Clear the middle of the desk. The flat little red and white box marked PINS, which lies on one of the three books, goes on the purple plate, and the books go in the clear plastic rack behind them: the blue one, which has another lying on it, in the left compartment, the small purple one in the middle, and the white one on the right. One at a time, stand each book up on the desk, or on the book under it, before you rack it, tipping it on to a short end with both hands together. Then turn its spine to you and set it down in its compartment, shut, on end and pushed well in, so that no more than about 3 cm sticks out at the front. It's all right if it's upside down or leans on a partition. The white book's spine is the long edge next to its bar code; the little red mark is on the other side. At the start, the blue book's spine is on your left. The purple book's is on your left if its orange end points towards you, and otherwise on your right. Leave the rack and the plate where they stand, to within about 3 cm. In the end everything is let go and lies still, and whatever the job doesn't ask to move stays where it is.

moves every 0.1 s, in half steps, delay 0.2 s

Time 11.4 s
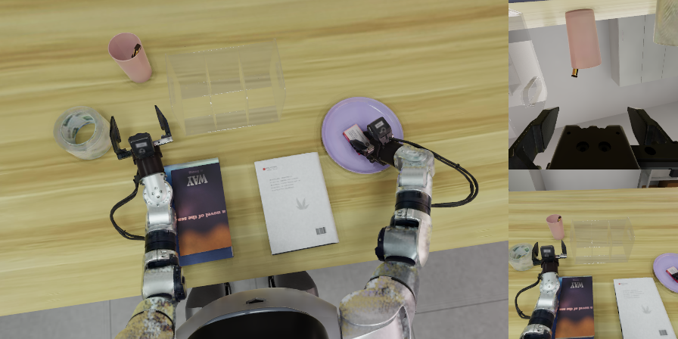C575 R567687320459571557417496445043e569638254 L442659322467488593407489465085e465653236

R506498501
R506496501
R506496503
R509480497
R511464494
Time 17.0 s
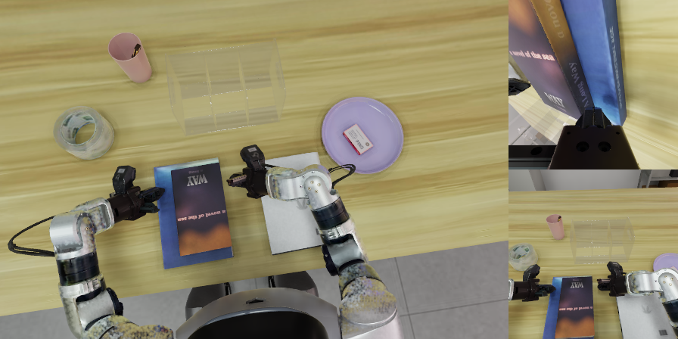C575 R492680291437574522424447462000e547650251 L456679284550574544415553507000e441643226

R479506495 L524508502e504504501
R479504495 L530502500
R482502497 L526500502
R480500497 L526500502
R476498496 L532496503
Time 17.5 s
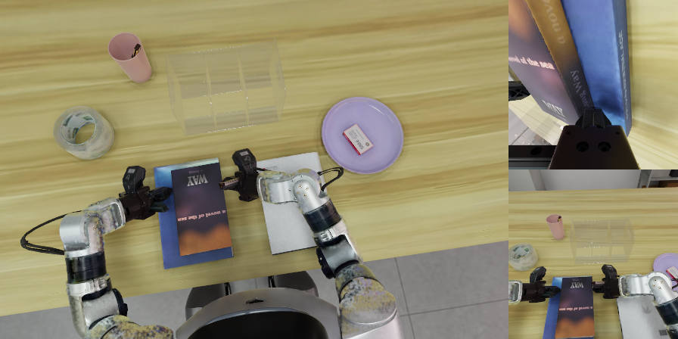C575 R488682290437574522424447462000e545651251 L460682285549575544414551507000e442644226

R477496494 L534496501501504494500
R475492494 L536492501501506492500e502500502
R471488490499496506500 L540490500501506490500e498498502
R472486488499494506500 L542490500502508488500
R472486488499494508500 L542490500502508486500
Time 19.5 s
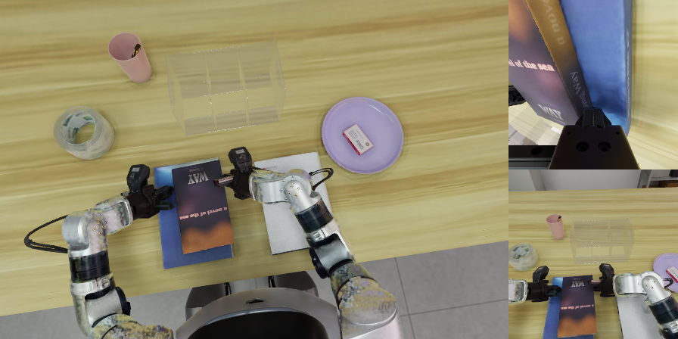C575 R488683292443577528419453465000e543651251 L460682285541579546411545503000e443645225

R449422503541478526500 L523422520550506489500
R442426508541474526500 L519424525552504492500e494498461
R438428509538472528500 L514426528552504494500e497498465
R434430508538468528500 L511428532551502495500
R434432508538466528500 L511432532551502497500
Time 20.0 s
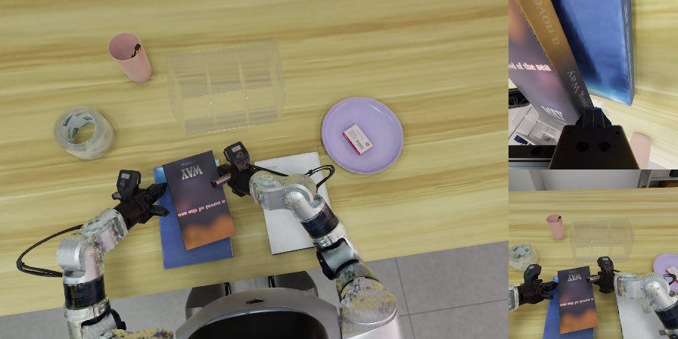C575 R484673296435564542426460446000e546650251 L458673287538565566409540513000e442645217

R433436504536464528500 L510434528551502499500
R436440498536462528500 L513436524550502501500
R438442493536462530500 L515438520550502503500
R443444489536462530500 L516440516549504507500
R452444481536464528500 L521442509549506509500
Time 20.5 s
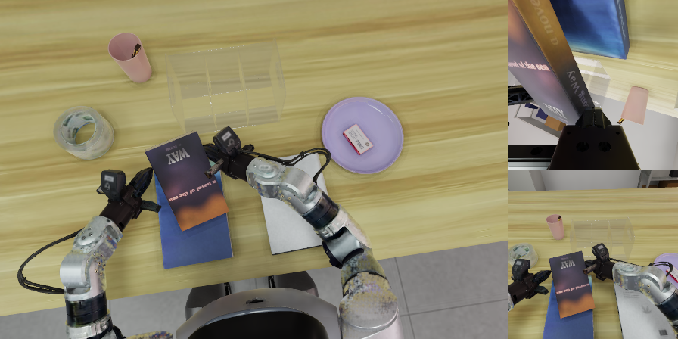C575 R478663305422542547440472425000e548647256 L452662293528543586406529516000e443646210

R457446473538464528500 L528446502549508513500
R469450461538468528500 L538450489548512515500
R477452448538470528500 L546452478548514517500
R486456433541472526500 L556458466546518517500
R491458424541474524500 L559460456546520519500
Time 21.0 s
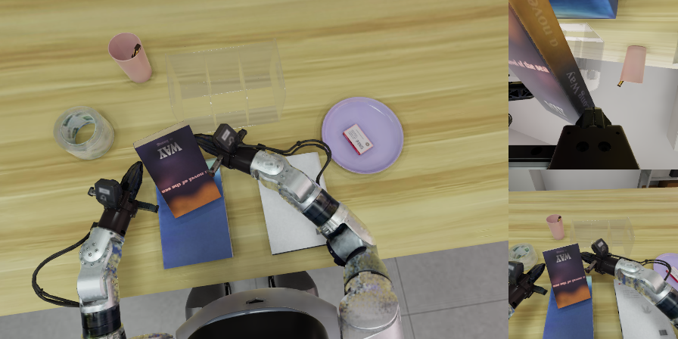C575 R475655306411518543455487412000e550646256 L450655293520518596402513518000e449649204

R497462415543474525500 L562466451545522521500
R497468411543474523500 L565472447543522521500
R497476411541476520500 L562480449539522520500
R494484416536476515500 L559488454534520519500
R493490424530476513500 L556492462528520518500
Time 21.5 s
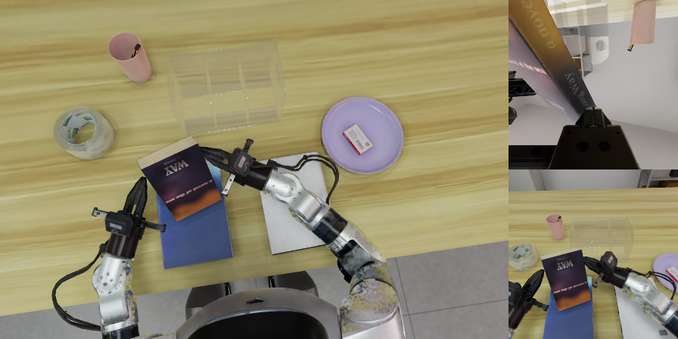C575 R479650298408492539460507408000e554650249 L455649284522491597403493522000e457650195

R489496440519478505500 L551496473516518513500
R488500444516478504500 L548500477512520512500
R488504446516480502500 L548502477511518510500
R488504446516480502500 L548504477513518510500
R488506448514482502500 L546506478511518510500
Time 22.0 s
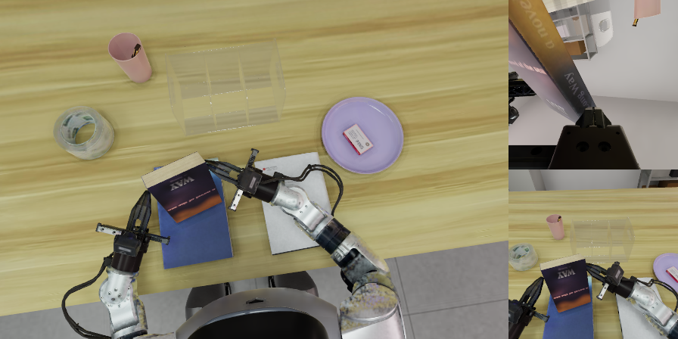C575 R482648291408479533463520409000e556652244 L458647277526478594404480522000e462650193

R487508450514482502500 L546506478508518511500
R489508450514482500500 L546508478508516511500
R487510452512482498500 L543508480507516509500
R484510457509484497500 L541508486503516507500
R483510463505484497500 L538508491499516506500
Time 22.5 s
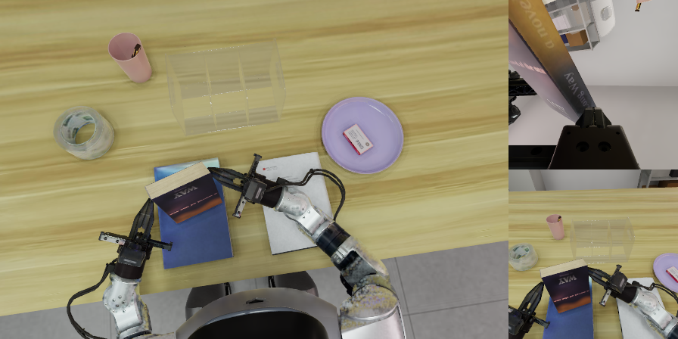C575 R484647287408472529464527411000e556652243 L459646274528471591406473521000e463651193

R483510465503486494500 L537508493497514504500
R483510467501486494500 L535510495497514504500
R481510467501486494500 L535508495497514504500
R481510467503486494500 L535508495497514504500
R483510467503486494500 L535508495495516503500
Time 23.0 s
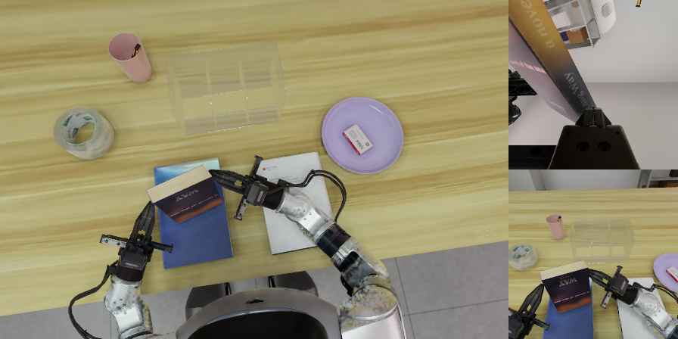C575 R484647287409471528464528411000e556652243 L460646273529469591406472520000e464651193

R483510467503486494500 L535508495495516503500
R481510467501486494500 L535508495495514503500
R481510467501486494500 L535508495497514504500
R481510467503486494500 L535508495497514504500
R483510467503486496500 L535508495497514504500
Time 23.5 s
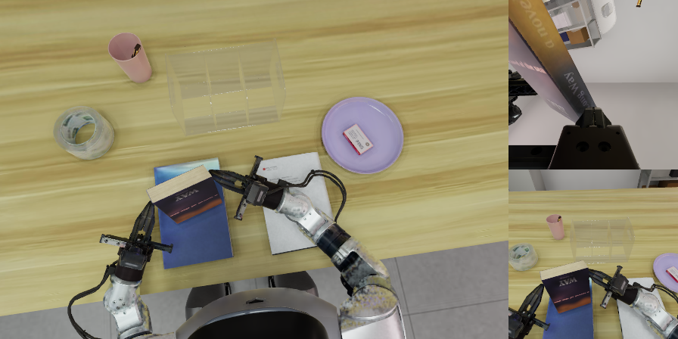C575 R484647287408471528464528411000e556652243 L460646273529470591406471521000e463651193

R483510467503486496500 L537508495497514504500
R483510463505486497500 L538508491501514504500
R486510459509486497500 L541508486505514507500
R488510456512486500500 L543508484507514509500
R488510456512486500500 L543508482507514509500
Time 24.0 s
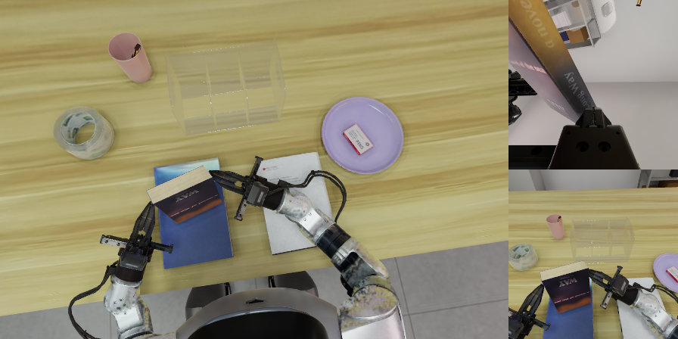C575 R484647286409470528464529411000e556652242 L460646272529469590407471520000e464651193

R486510459510486498500 L540508488503514509500
R483510465507486497500 L540508492501514506500
R496514473503486494500 L526512490499514506500
R507516481503486494500 L513514484497516506500
R524516491501488494500 L493514477495514503500
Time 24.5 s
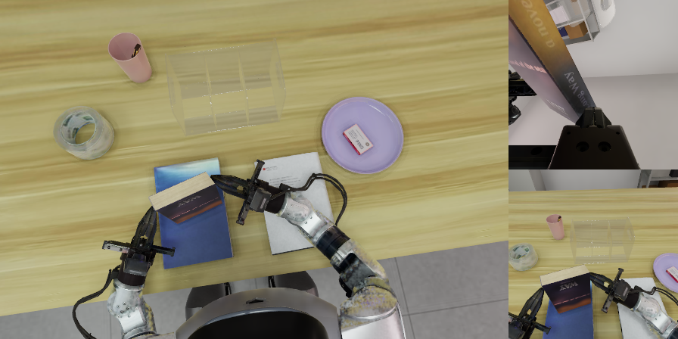C575 R485647284409466525464533413000e556653242 L461646270530465589407467519000e464651193

R535512507498494498500 L474512472496508499500
R567510514483506493500 L473502478482518499517
R588510517469518489500 L478494487467528501517
R598508510460522484500 L491490495455538501528
R593500512460524486500 L494490497454540499518
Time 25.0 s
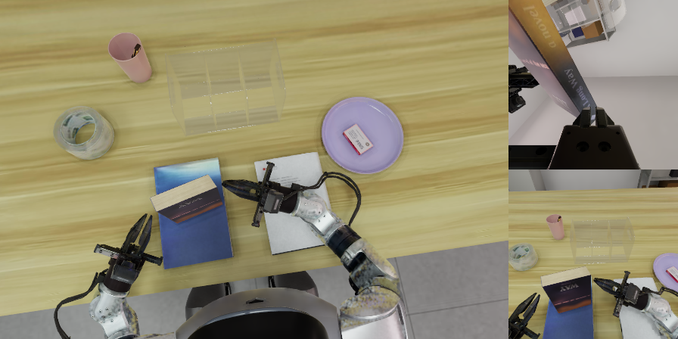C575 R496652282405477523471530409000e563649240 L458647267547476585414464537016e455646193

R595500512460524486500 L496490497454540499521
R597502514460524486500 L496492497453538501514
R597502514460524486500 L498492498453538501519
R599504515460524486500 L498494498453538503514
R563498511475518492500 L498494498457532502519
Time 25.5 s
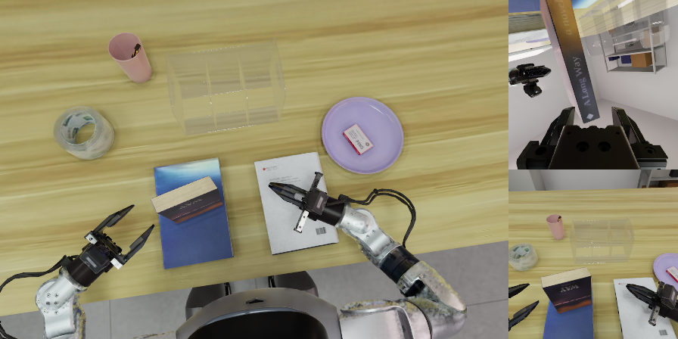C575 R515655283408499540460509409000e580638232 L457645267571503570432478570048e439633194

R529492510490510499500 L496496497459528502514
R509492507 L498500498470518500507
R509498505 L496502497478512499500
R507500505 L497506495486504498500
R507500505 L496504497492502499500
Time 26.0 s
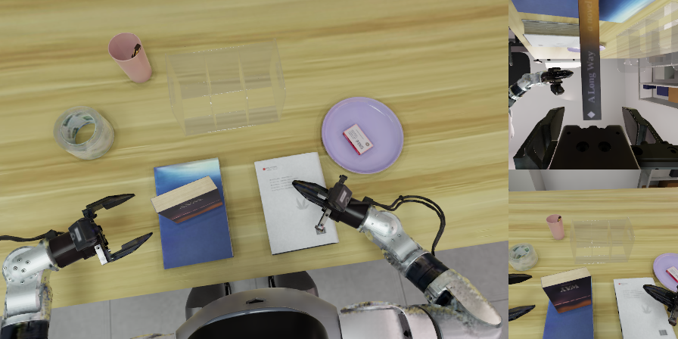C575 R524655284412509547453498412000e585629229 L458643267585522548452497587071e431623202

R507500505 L496504497
R507500505 L496502499
R507498505 L496502499
R507498505 L496502499
R507498505 L496502499
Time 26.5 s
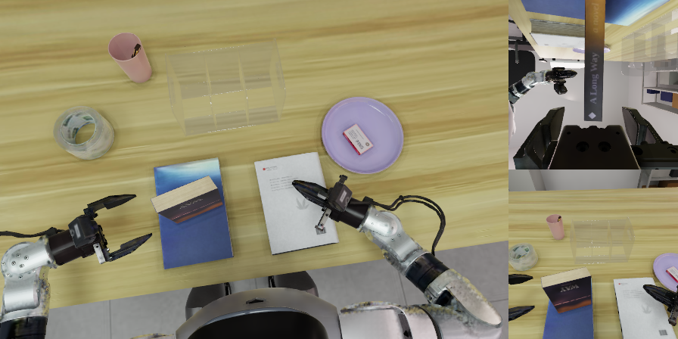C575 R524655284412509547453498412000e585629229 L458644267586523545454501589071e431623203

R507498505 L496502497
R507498505 L496502497
R508498503 L496502499
R507498505 L496502499
R507498505 L496502499
R508498503 L496502497
R508498503 L496502497
R507498505 L496502499
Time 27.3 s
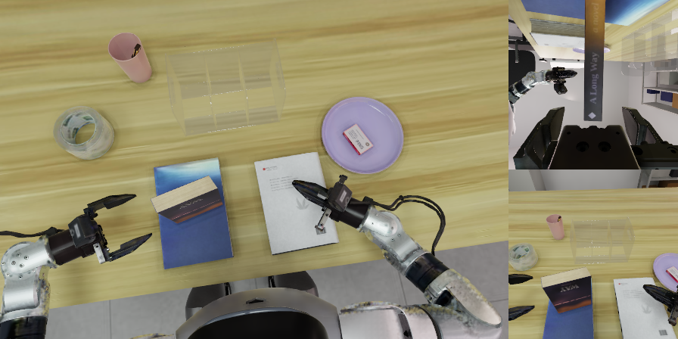C575 R524655284412509547453498412000e585629229 L458644267586523545454501589071e431623203

R508498503 L496502499
R508498503 L496502499
R509498505 L496502497
R509500505 L496502497
R509500505 L496502499
R509500505 L496502499
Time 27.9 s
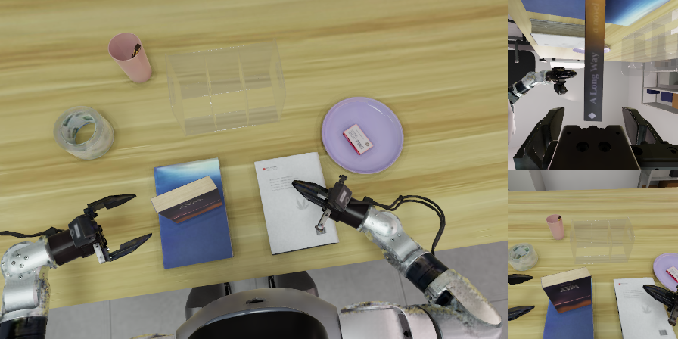C575 R524655284412509547453498412000e585629229 L458644267586523545454501589071e431623203

R509498505 L496502499
R509500505 L496502497
R509500505 L496502497
R509500505 L496502499
R509500505
R509500505 L496502499
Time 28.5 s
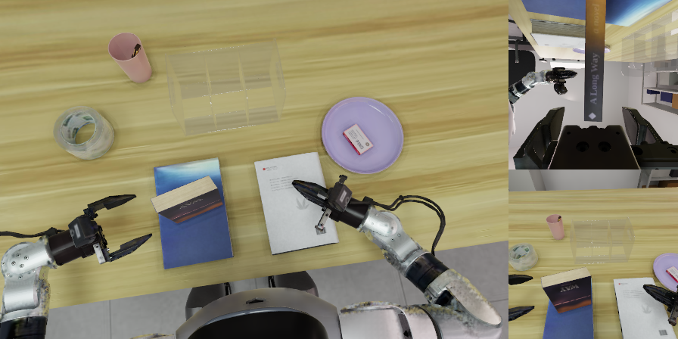C575 R524655284412509547453498412000e585629229 L458644267586523545454501589071e431623203

R508500503 L496502497
R506500503 L496502497
L496502499
hold
L496502499
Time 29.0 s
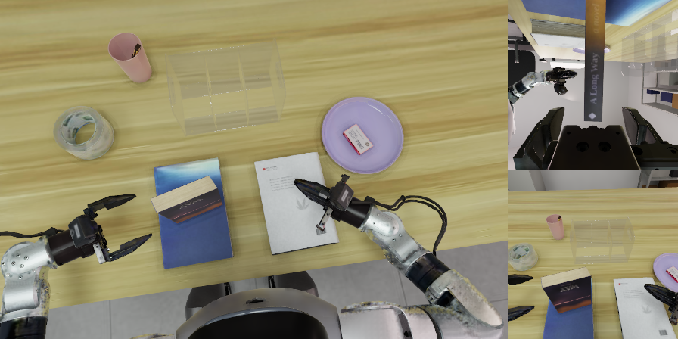C575 R525655285413510548452498412000e585629229 L458644267586523545454501589071e431623203

L496502497
L496502497
L496502499
hold
L496502499
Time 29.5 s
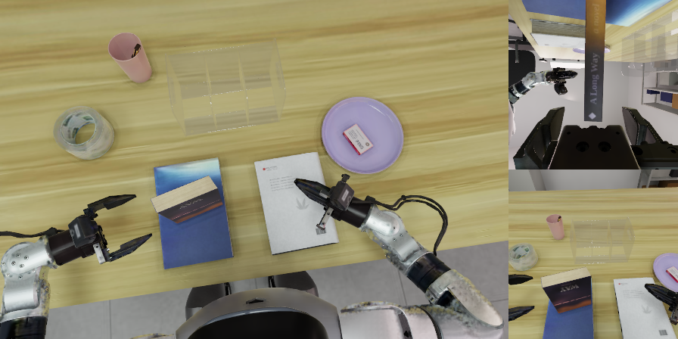C575 R525655285413510548452498412000e585629229 L458644267586523545454501589071e431623203

L496502497
L496502497
L515506510500502502500
L533508521500508502500
L547516525497508504491
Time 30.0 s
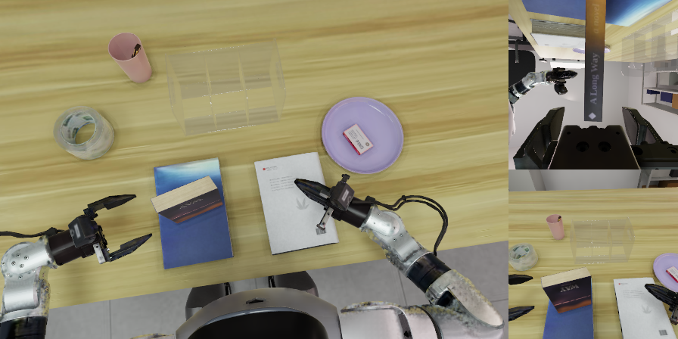C575 R525655285413510548452498413000e585629229 L458644267586523545454501589071e431623204

L547524521493504503491
L544526515494502501483
L538522514496500501487
L523516507496500501460
L508512501498498502460
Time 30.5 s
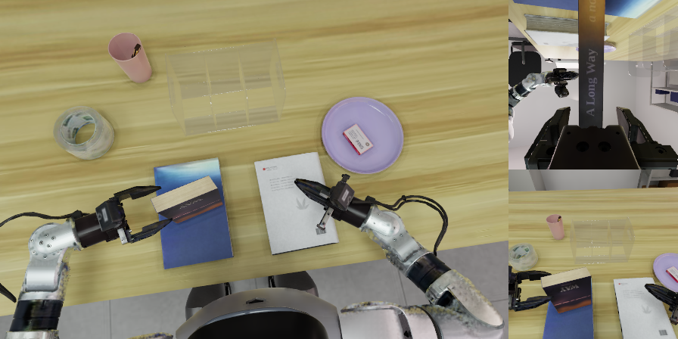C575 R525655285413510548452498413000e585629229 L468645272589523540459500591054e430626209

L500508498498498502464
L498506500498498502474
L498506500498498502474
L498506498498498502474
L498490498498498498490
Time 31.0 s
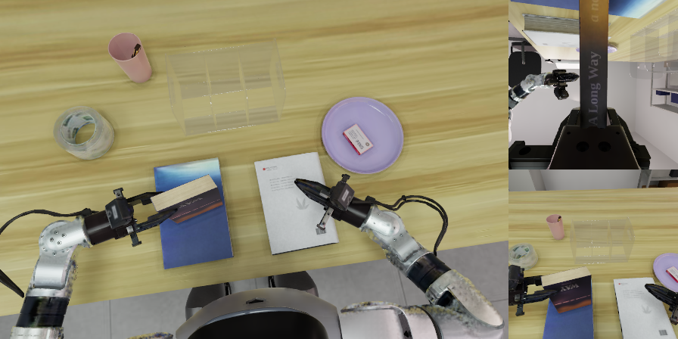C575 R525655285413510548452498413000e585629229 L470646273589523540459500591027e430627209

L498474500501500496490
L508460515501482496490
L521446534505466497490
L534450545504456499490
L537456552506452499490
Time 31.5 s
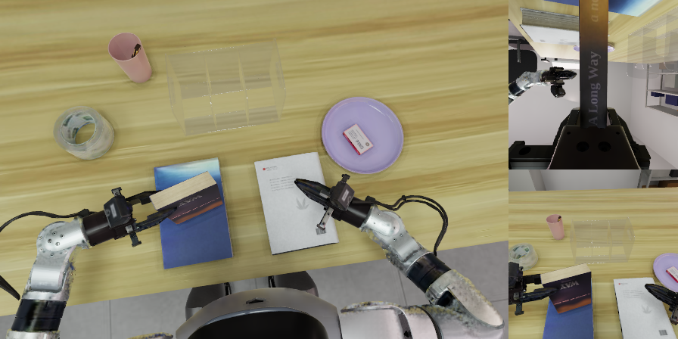C575 R525655285413510548452498413000e585629229 L471643274586524545453503588027e430625209

L537474552504450499490
L535486552504448499490
L537496550502448498490
L538502546498448498490
L536506544498448500490
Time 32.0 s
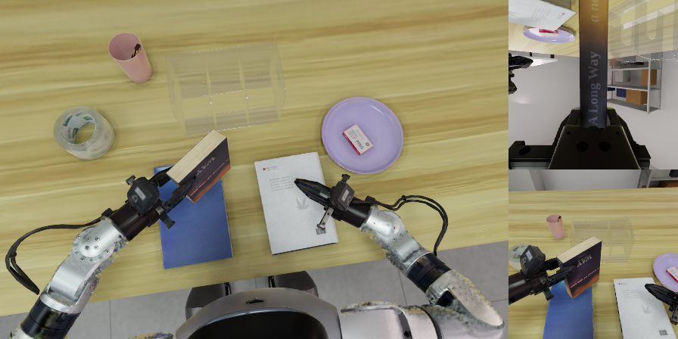C575 R525655285413510548452498413000e585629229 L479637286563523574424500564027e430626212

L536510542496448499490
L532512541496450501490
L531512539495450503490e569548595
L521512534497454504490
L516510531497460504490
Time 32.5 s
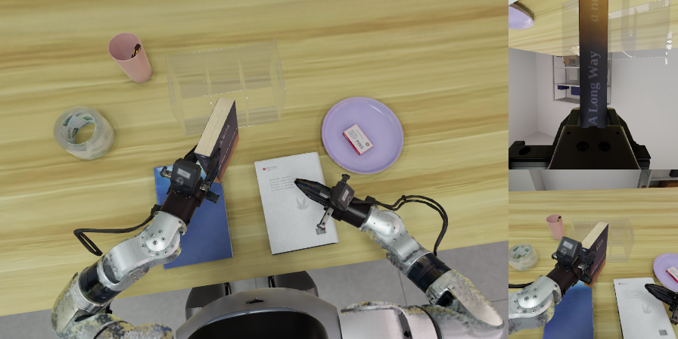C575 R525655285413510548452498413000e585629229 L488636297530522593405501531027e439639230

L507506523499470504490
L501496518504478503490
L497494510504486503490
L499490506506494501490
L499488504506496499490
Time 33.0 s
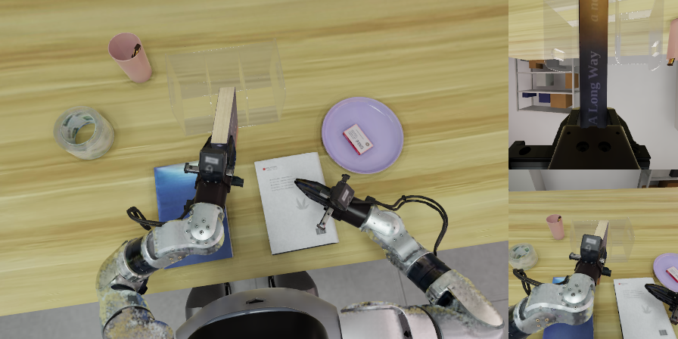C575 R525655285413510548452498413000e585629229 L491639302507526596400500508027e450644241

L502488502506498499490
L502488502
L502488502
L500488502506498499490
L500488502506498499490
L500488502507498497490
L500488502
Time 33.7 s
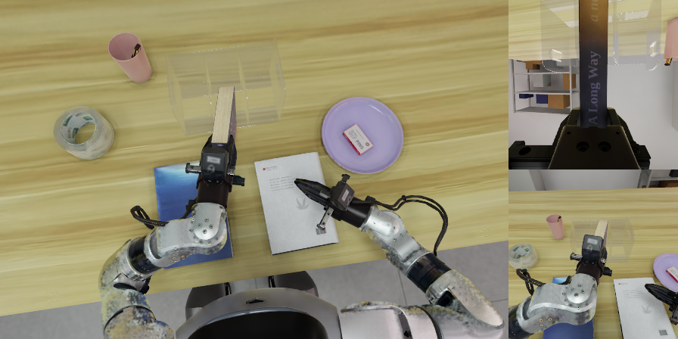C575 R525655285413510548452498413000e585629229 L491639302506526596400499507027e451644242

L500488502
L502486502
L502488502
L502490502
L502490502
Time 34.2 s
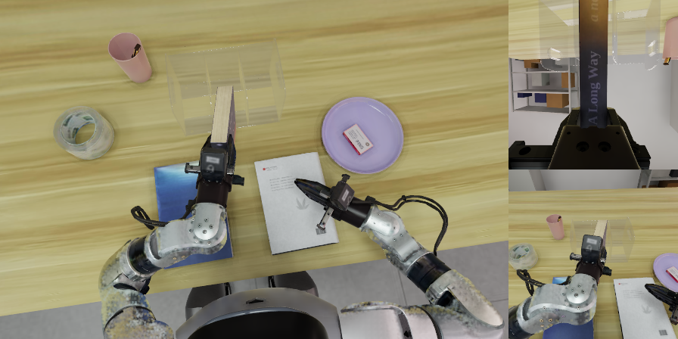C575 R525655285413510548452498413000e585629229 L491639302506525597400499506027e451644241

L502490500
L502490500
L502490500
L502492500
L504492503
L502492502
L502494502
L500494502
L500494502
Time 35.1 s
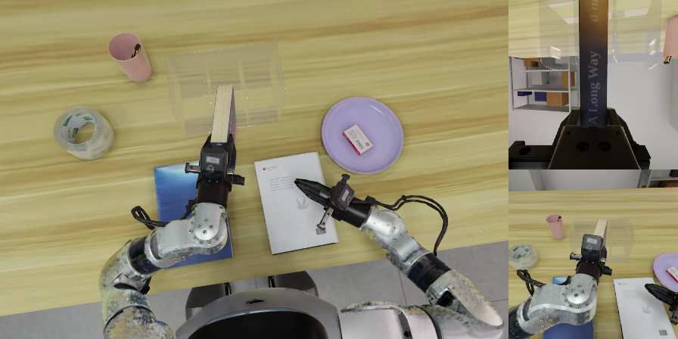C575 R525655285413510548452498413000e585629229 L491638302506524597400499506027e453644243

L500494502
L504494541502496500490
L506496580502492500490
L503508604500484500490
L497522603498480500490
L492530596500478502490
L491532590502478502490
L488530581502482502490
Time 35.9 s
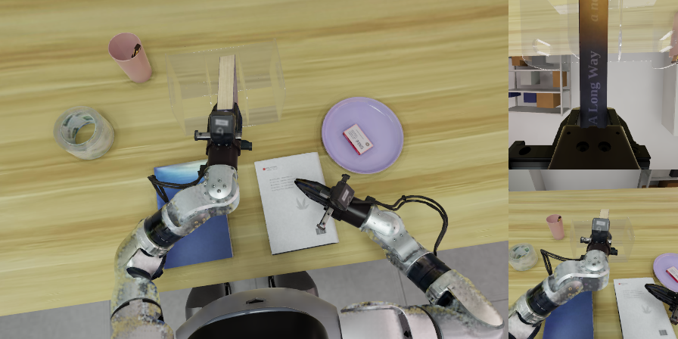C575 R525655285413510548452498413000e585629229 L493640320498525597400500498027e459641250

L487526575504484503490
L491514547504490501490
L495506521504494501490
L501506506
L506512503502502500490
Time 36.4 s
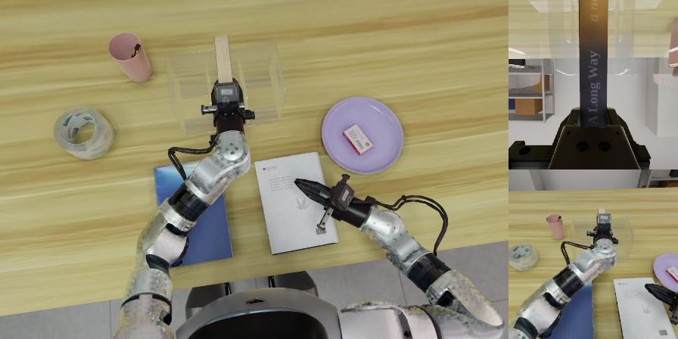C575 R525655285413510548452498413000e585629229 L490647334487526596401499486027e468638255

L508520501
L506522501
L506522501500502502490
L506526501
L506524499493502503490
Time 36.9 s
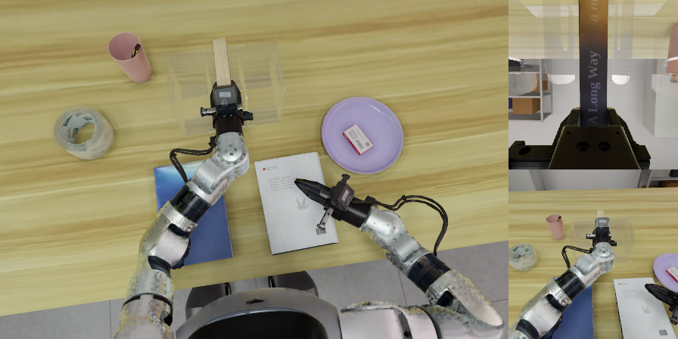C575 R525655285413510548452498413000e585629229 L490650335486524596401500486027e468639254

L505522497493502503490
L505522495493502503490
L505522495493502503490
L505522495491502503490
L505522495491502503490
